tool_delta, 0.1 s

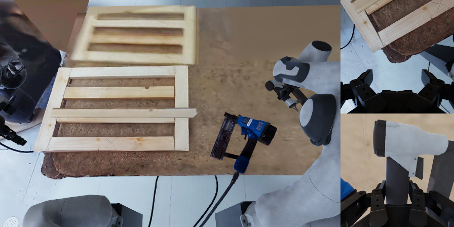R 546 933 597, 1 100 -1, 86 0 51, 38. L -598 752 309, 0 100 0, 87 0 -49, 85. Camera 1069, -2 88 47, 100 2 0

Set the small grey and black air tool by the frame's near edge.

R557432454500501486462 L500500500500500500501
